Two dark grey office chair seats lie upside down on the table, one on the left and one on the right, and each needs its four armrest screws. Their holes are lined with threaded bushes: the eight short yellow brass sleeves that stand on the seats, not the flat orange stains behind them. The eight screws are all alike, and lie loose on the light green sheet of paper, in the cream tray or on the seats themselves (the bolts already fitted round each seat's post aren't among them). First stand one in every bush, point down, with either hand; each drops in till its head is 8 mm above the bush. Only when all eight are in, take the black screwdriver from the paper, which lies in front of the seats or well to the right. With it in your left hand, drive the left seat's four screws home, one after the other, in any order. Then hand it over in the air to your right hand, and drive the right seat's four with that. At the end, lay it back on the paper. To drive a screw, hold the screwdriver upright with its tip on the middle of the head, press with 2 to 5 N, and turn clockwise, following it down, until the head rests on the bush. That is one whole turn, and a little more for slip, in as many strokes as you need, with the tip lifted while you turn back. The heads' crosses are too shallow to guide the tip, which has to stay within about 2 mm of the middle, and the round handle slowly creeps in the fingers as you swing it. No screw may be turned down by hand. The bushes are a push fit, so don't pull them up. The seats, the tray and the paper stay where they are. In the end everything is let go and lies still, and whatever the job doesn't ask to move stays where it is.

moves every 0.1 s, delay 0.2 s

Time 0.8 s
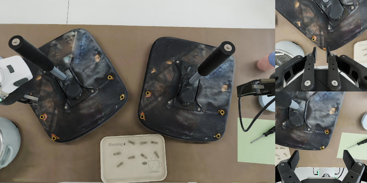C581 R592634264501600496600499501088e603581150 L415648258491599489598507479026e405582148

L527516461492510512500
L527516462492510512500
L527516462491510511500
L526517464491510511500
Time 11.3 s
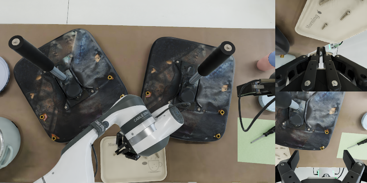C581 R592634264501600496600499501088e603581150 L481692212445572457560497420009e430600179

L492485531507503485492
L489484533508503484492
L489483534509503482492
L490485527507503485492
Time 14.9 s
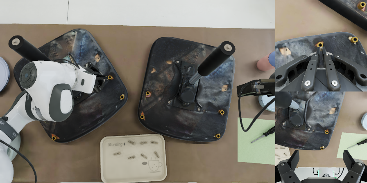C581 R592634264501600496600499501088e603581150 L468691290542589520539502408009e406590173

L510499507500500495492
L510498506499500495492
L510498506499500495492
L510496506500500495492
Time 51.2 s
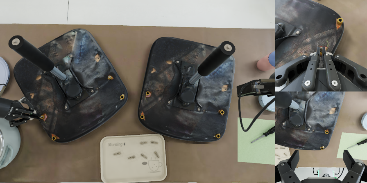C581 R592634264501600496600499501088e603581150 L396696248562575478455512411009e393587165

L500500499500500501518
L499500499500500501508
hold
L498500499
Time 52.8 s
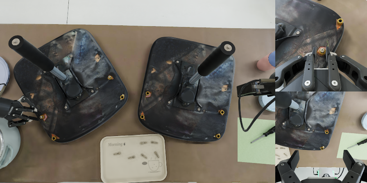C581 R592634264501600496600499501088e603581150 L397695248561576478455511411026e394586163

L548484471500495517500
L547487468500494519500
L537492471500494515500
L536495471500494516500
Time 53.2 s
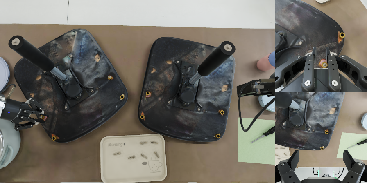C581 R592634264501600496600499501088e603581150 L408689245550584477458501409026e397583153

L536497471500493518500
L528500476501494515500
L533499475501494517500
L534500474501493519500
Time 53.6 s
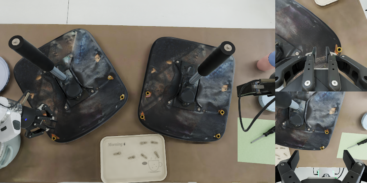C581 R592634264501600496600499501088e603581150 L419687238535591479464492407026e400581141

L526500478501494514500
L530500477502494516500
L531501475503493518500
L523502479503494514500
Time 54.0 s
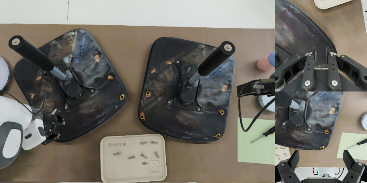C581 R592634264501600496600499501088e603581150 L428686234520596480472486405026e402580135

L529503477503494516500
L530503476503493518500
L522503480503494515500
L527504478503494516500
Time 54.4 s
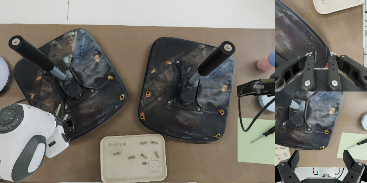C581 R592634264501600496600499501088e603581150 L437686229505598482481484403026e405580131

L529503477503493518500
L521502481502495514500
L527503479502495516500
L530504480502493518500
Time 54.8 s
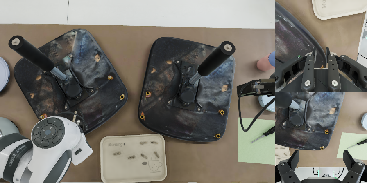C581 R592634264501600496600499501088e603581150 L446687224489598486491485402026e407581130

L525504484501494515500
L532508484501494516500
L535511484501494517500
L531511487500494515500
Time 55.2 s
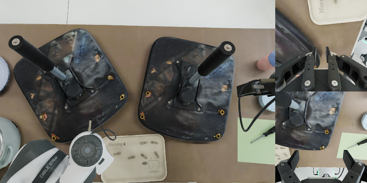C581 R592634264501600496600499501088e603581150 L453687218474596490499490401026e410581130

L536515485500494515500
L538517484500494516500
L536518484500494516500
L538524483499495514500
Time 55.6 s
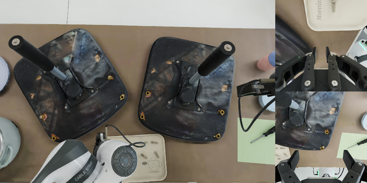C581 R592634264501600496600499501088e603581150 L462689213460591493507495400026e414582138

L539529483499496512500
L536531484499496511500
L528525488498497509500
L522524490497498506500
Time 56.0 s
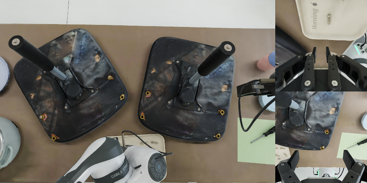C581 R592634264501600496600499501088e603581150 L472695209449586494512501401026e419584150

L516522493497499504500
L512520494497499503500
L510518493498500502500
L508513494
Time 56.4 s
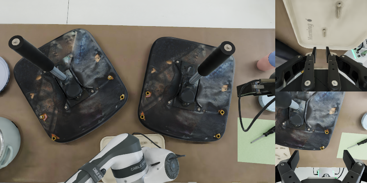C581 R592634264501600496600499501088e603581150 L478702206445583493515501401026e424588160

L507512495
L506512496
L506514497
L506516497
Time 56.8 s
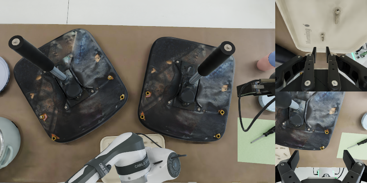C581 R592634264501600496600499501088e603581150 L479705205444582492515501401026e426590163

L506515496
L505515496
L505514496
L504511497
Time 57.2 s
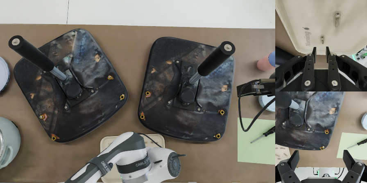C581 R592634264501600496600499501088e603581150 L480707205444582492515501401026e426590164

L504509497
L504508497
L504507497
L504507497
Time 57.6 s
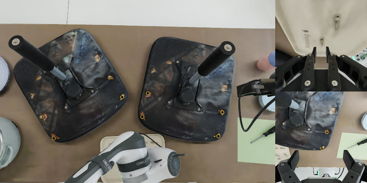C581 R592634264501600496600499501088e603581150 L480709205444582492515501401026e427591165

L503506497
L502504499
L502502500
hold
hold
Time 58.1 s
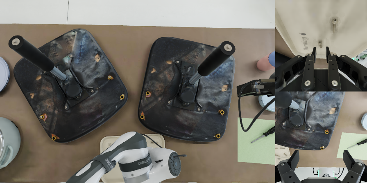C581 R592634264501600496600499501088e603581150 L481711204443582492514500401026e427592166

L499498501
L498498500
L498499500
L498499500
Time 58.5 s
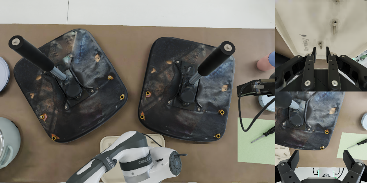C581 R592634264501600496600499501088e603581150 L481711204444582491514500401026e428592167

L498499500
L498499500
L498499499
L498499499
L498499499
L498499499
L498499499
L498499499
L498499499
L498499500
L499499500
L499502500
L499505500
L499508500
L499510499
L500512499
L502513499
L503514500
L504515500
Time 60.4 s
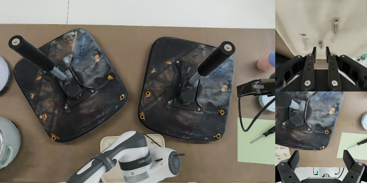C581 R592634264501600496600499501088e603581150 L480711204442581492514500401026e428592167

L505514501
L505513501
L505512500
L505511500
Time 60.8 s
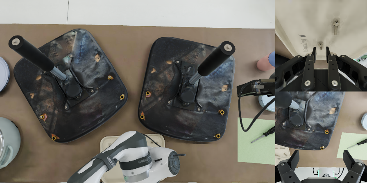C581 R592634264501600496600499501088e603581150 L480713204442581492514500401026e428592167

L505510500
L504508500
L502506500
L501503500
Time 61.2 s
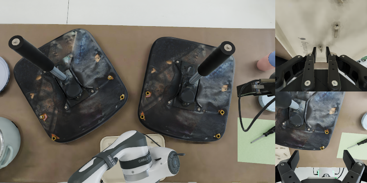C581 R592634264501600496600499501088e603581150 L480714204443582492514500401026e428593168

hold
hold
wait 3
L501501500500500500474
L501501500500500500474
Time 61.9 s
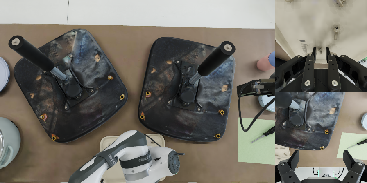C581 R592634264501600496600499501088e603581150 L481715204443582492514500401026e429593169

L501501500499500500474
L500501499499499500490
L500501499499499500492
L500501499499499500492
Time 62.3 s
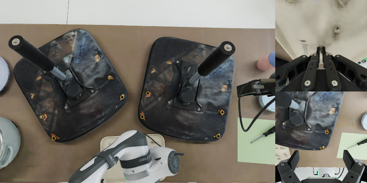C581 R592634264501600496600499501088e603581150 L481715205443582492514500401009e429593169

L500490500499499500492
L501478501
L504458508499500498492
L507437516498500497492
L512426527497501490492
L515423534496502483492
L514433537495503478492
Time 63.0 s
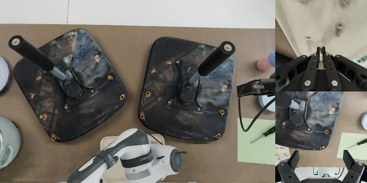C581 R592634264501600496600499501088e603581150 L483709208445583492514500401009e428593168

L512444536495504476492
L509461524497504481492
L510470522497504480492
L514474523497505478492
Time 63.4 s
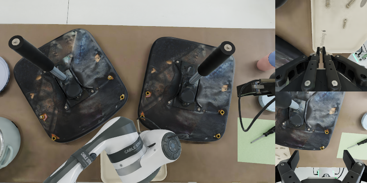C581 R592634264501600496600499501088e603581150 L488694220462592490512494401009e423589164

L516474528497506475492
L515472533498506474492
L514472534499506473492
L515473533500506472492
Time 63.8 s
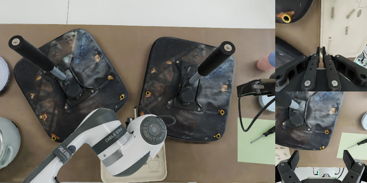C581 R592634264501600496600499501088e603581150 L493690229482598487507488401009e419588163

L515475532500506472492
L515477531501506473492
L515480531501506473492
L517483531502507473492
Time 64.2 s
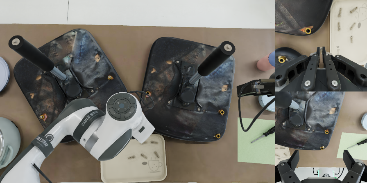C581 R592634264501600496600499501088e603581150 L498687241509599486499486401009e416588164

L518488532502507472492
L519491534502506472492
L520492536502506472492
L522492537503506471492
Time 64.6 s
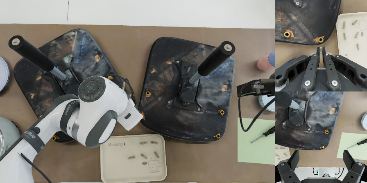C581 R592634264501600496600499501088e603581150 L503684251533593485491487401009e414588167

L525490539503506470492
L527488541504506470492
L527488540504505472492
L526488538504504475492
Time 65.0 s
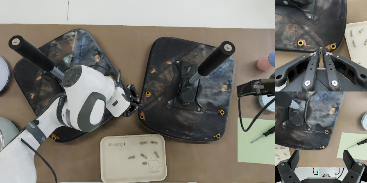C581 R592634264501600496600499501088e603581150 L506687261555582485485492401009e411592175

L522486528503503481492
L520486524503503485492
L518486521503502488492
L515483517504502490492
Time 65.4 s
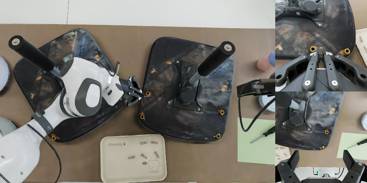C581 R592634264501600496600499501088e603581150 L511690270569570484482495402009e408599185

L513485512504502491492
L511486508504502493492
L510488506503501493492
L509488505503501494492
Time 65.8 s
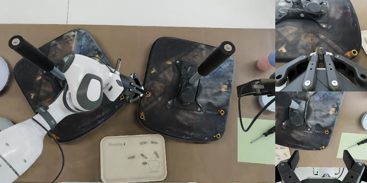C581 R592634264501600496600499501088e603581150 L513692273572567483481496402009e408603190

L509488505504501494492
L508488505504501494492
L508487504504501494492
L508487504503502495492
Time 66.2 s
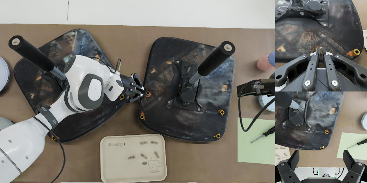C581 R592634264501600496600499501088e603581150 L513694273573567483481496402009e408604191

L508486503503502495492
L508485504503501495492
L508483504504501495492
L508482504504501495492
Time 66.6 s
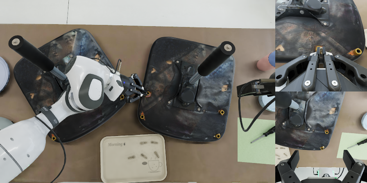C581 R592634264501600496600499501088e603581150 L513696273573566483481496402009e408604192

L508482504504502495492
L508482504504502495492
L507482504503501496492
L506483503502500496492
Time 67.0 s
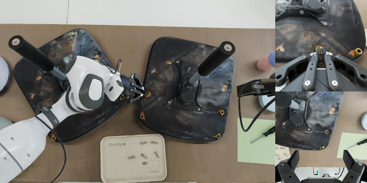C581 R592634264501600496600499501088e603581150 L513696274573566483480497402009e407605192

L506484503502500496492
L506485503502500497492
L505487502
L505488502
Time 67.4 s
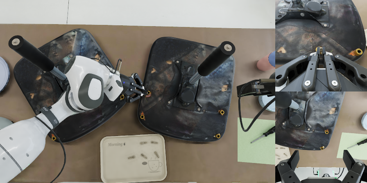C581 R592634264501600496600499501088e603581150 L514695274574565483479499402009e407605192

L505488502
L505489502
L504489502
L504489502
L505488503
L507486503
L508485504
L509484504
L508486504
L507488504
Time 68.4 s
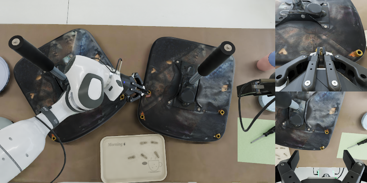C581 R592634264501600496600499501088e603581150 L514694274575565484479500402009e407605192

L506490503
L504492503
L504494503
L503495503
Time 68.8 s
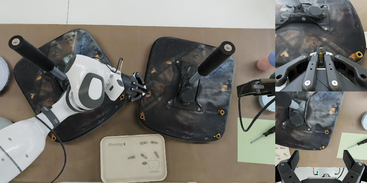C581 R592634264501600496600499501088e603581150 L515692274575564484479500402009e407605192

L502497502
hold
L498504499
L498505499
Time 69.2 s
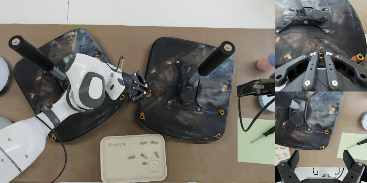C581 R592634264501600496600499501088e603581150 L517690275576563485479502402009e408604192

L497505499
L498506499
L498505499
L499505498
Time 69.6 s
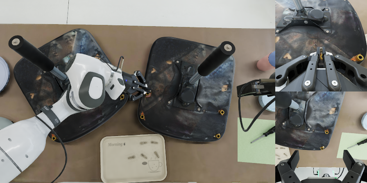C581 R592634264501600496600499501088e603581150 L517690276576563485479501402009e408605192

L499504498
L499504499
L499504499
L499505499
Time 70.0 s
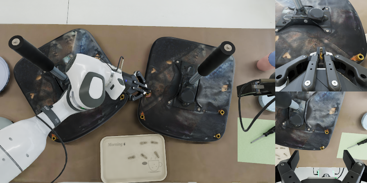C581 R592634264501600496600499501088e603581150 L516691275576563484479501402009e408605192

L499507499
L499508499
L499508499
L499508499
L499507499
